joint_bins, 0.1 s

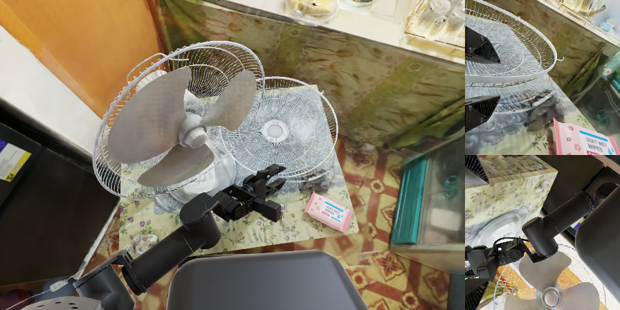R joints 15 -94 86 -134 42 -5 -58, 53 -141 231, 55 81 -20, 67 -29 69, 108. L joints -8 19 -53 -96 -42 10 -18, 386 -140 71, 52 -73 -45, -70 -5 -71, 44. Camera 143 21 898, 35 1 -94, 2 -100 0

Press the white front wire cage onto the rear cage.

128 128 128 128 128 128 128 255 128 128 127 128 129 128 127 0
